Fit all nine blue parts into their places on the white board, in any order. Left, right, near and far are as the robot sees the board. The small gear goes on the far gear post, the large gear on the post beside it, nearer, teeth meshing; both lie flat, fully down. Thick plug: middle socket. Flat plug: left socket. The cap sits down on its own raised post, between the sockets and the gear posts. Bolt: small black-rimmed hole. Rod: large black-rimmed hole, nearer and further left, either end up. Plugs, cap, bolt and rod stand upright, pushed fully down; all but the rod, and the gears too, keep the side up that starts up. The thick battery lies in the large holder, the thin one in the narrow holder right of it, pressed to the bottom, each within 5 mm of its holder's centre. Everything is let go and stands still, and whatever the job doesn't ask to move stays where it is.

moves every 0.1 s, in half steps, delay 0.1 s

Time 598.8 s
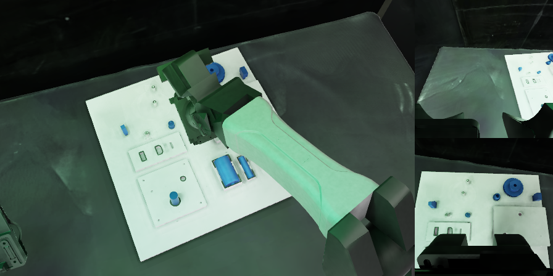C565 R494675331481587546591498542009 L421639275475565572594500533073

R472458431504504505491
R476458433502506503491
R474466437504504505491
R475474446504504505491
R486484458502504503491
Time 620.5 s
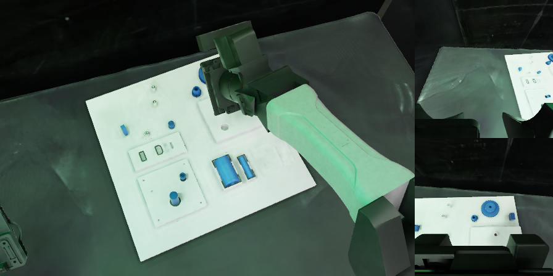C565 R507671351473575561592502538034 L421639275475565572594500533073

R536488573506494498500
R533490555503496498500
R534492557503496498500
R531492559503494498500
R529492563506494498500
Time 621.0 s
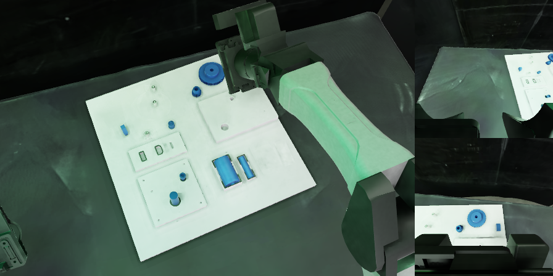C565 R514670365473574562592501539034 L421639275475565572594500533073

R532506553503496498500
R527514543
R515516526
R509518516
R506518511499496498500
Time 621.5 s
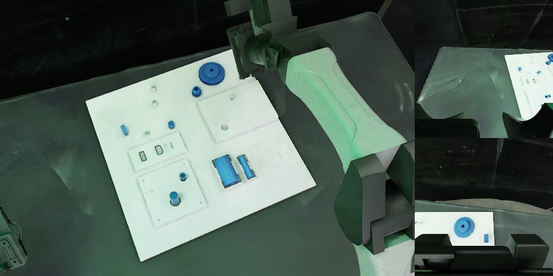C565 R519673372473574562592500540034 L421639275475565572594500533073

R504516512
R506516511499498498500
R506512511
R506508511499500498500
R506506511
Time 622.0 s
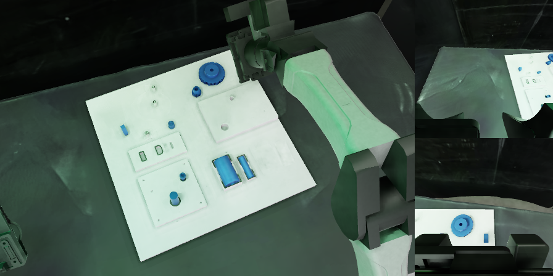C565 R519678373474576560591500541034 L421639275475565572594500533073

R504510509
R505508506
R506506505
R506506505
R508506504
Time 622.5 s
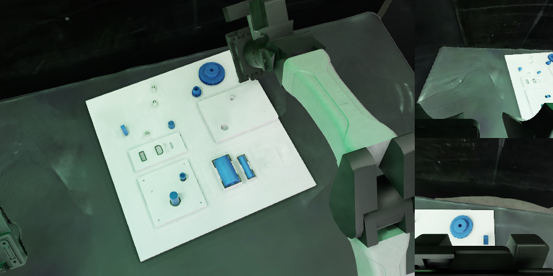C565 R519679373474575560591500540034 L421639275475565572594500533073

R507506502
R507506502
R507506502
R507506502
R507506502
R507506502
R505506504
R504506502
R504504502
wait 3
R499514508
R498526514
R498524514
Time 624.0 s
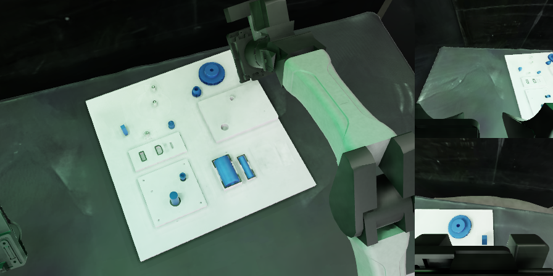C565 R520680374474576560591500540034 L421639275475565572594500533073

R498520514503500500500
R496508518506500501500
R496504515506498501500
R498512511
R497512510
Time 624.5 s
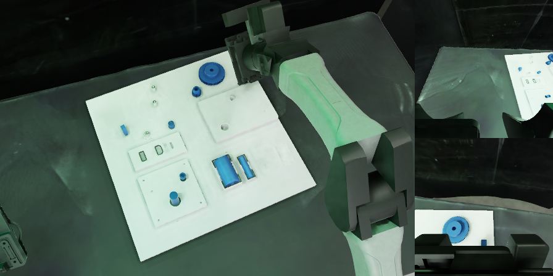C565 R519685376474575560591499541034 L421639275475565572594500533073

R497508510
R495502514504500502500
R495498516507500502500
R495496514505500504500
R498496507
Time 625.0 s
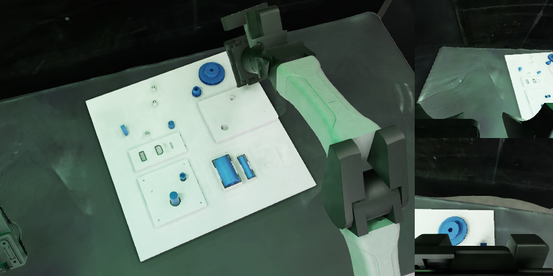C565 R519688377474575561591499541034 L421639275475565572594500533073

R498498504
R498498504
R498498504
R498496504
R498496504
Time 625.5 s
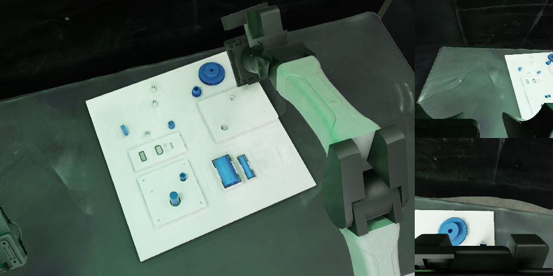C565 R519689378473575561591499541034 L421639275475565572594500533073

R498496504
R499496506
R498494504
R498494504
R498494504
R498494504
R498494504
R498494504
R498494504
R500496503
R500498503
R500496503
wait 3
R500498503502500499466
R500498500502500499466
R500500500500500500481
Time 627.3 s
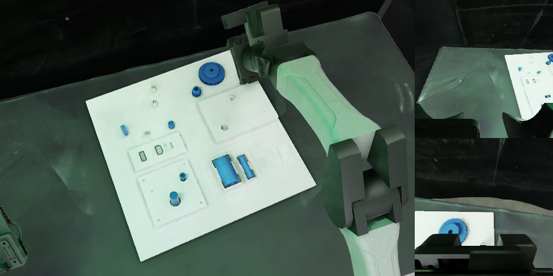C565 R519688378473574561591499541009 L421639275475565572594500533073

R500502500500502500492
R500500500500502500492
R502502499499500498492
hold
hold
hold
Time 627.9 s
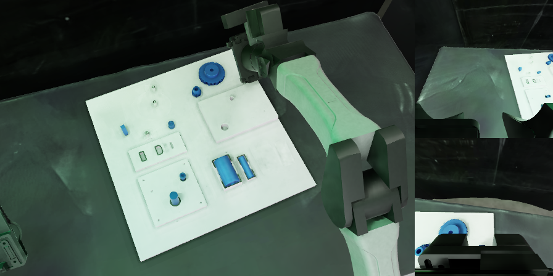C565 R519688379473574562591499541009 L421639275475565572594500533073

hold
hold
hold
R500482503503502500492
R500466503507502502492
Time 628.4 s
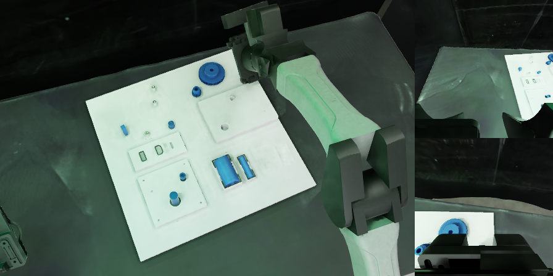C565 R519688378473574561591499541009 L421639275475565572594500533073

R499442506511502502492
R499418506515500504492
R493388500518500504492
R488360494522500506492
R468358477522502506492
R450370460518502504492
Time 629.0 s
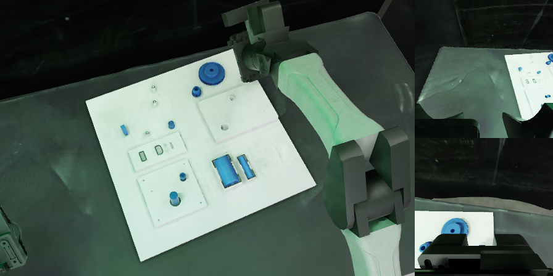C565 R519684378473574562591499541009 L421639275475565572594500533073

R441402444511502502492
R432444428
R439474421497502500492
R444480422496506498492
R464466445500506500492
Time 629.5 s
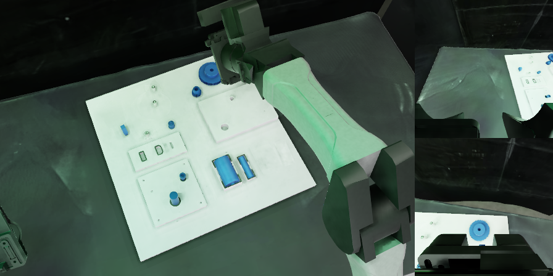C565 R506674368472572564590497543009 L421639275475565572594500533073

R464454445504506502492
R459448438507506502492
R452450429506508501492
R457450445505506504492
R454456442504504502492
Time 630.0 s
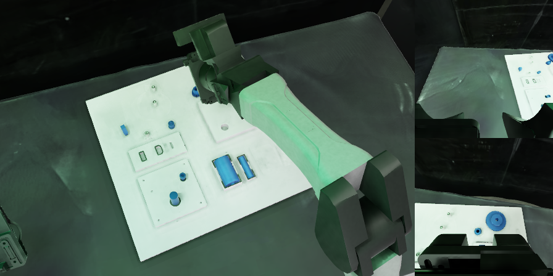C565 R497675357474574562590496543009 L421639275475565572594500533073

R458460437501506502492
R456460431503508500492
R466458443504506502492
R460456440505506504492
R460458435502506503492
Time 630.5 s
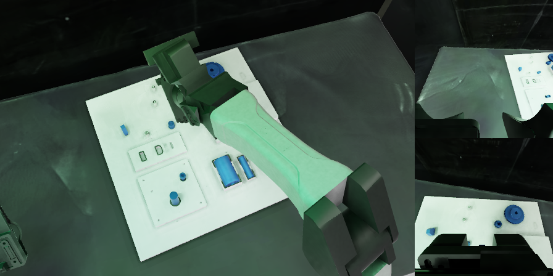C565 R485675346475576560590495543009 L421639275475565572594500533073

R458460429501508502492
R447462425502506503492
R439462428504506505492
R458458454505506506492
R471466471505506506492
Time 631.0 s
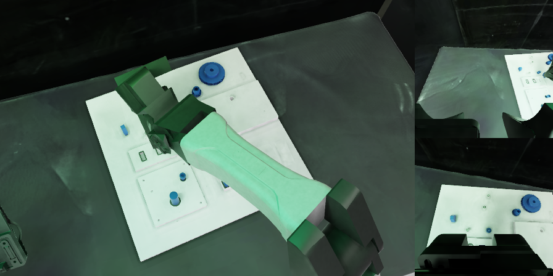C565 R477677333479580557590493543009 L421639275475565572594500533073

R478478484506506505492
R486498485504506502492
R488512484502506499492
R488512484
R490524487
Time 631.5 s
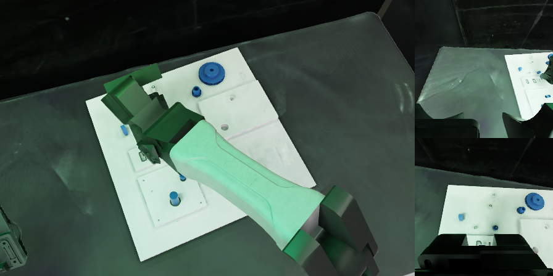C565 R474676330479579558591494541009 L421639275475565572594500533073

R496528491
R498532491498502497492
R504538485495502494492
R504538485495502494492
R504536485496502495492
